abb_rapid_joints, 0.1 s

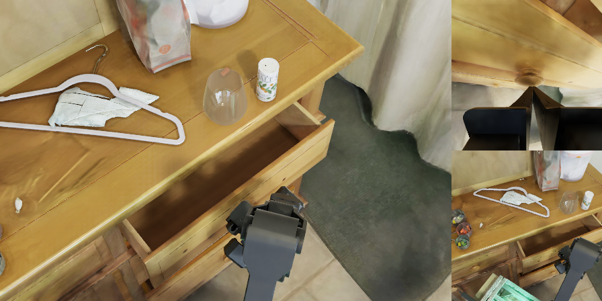R joints 1 130 38 46 -19 -58, 401 62 -170, 65 33 -68, 74 -48 47, 0. Camera -116 -21 950, 50 15 -85, 29 -96 0
MoveAbsJ [1.2,129.6,38.1,45.5,-18.7,-58.4], vmax, fine, tool0;
g_MoveTo 0.0;

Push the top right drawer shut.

MoveAbsJ [6.1,133.9,44.2,47.4,-18.2,-53.9], vmax, fine, tool0;
